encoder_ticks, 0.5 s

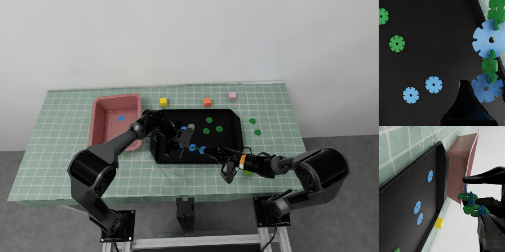R joints 19 89 -9 -46 -60 -88, 214 -67 145, 45 84 -30, 0 34 94, 1. L joints -34 100 -70 -23 53 92, 267 33 118, -1 -35 -94, -90 40 -14, 37. Camera -111 20 932, 49 -3 -87, -8 -100 -1
2269,3062,1940,1525,1366,1042,1,1657,3190,1246,1790,2649,3096,37

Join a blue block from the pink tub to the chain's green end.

2269,3062,1940,1525,1366,1042,0,1658,3188,1246,1790,2652,3098,48
